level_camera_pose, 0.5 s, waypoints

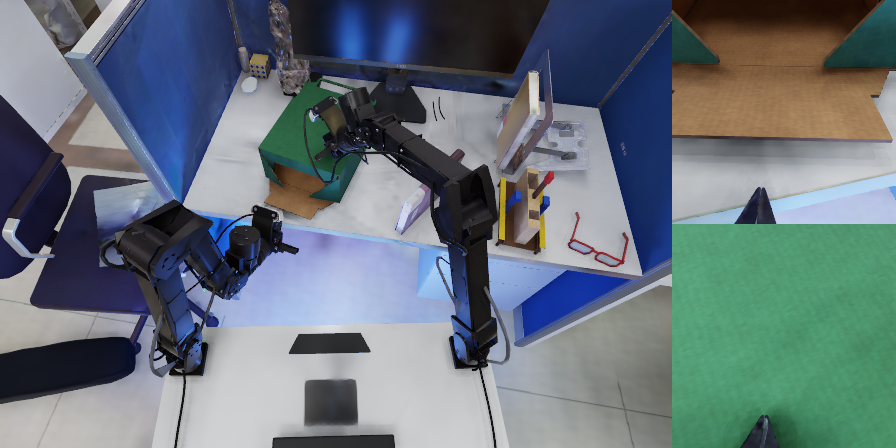R -13 724 654, -48 73 49, 72 0 70, 0. L -137 841 488, 34 38 86, 93 -1 -37, 0. Camera 858, 1 86 50, 100 -1 0
R497681414452573549572500570000 L466710372534538586593499463000

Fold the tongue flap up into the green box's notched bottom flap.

R500687411458579544573501568000 L466710372535537586593500462000
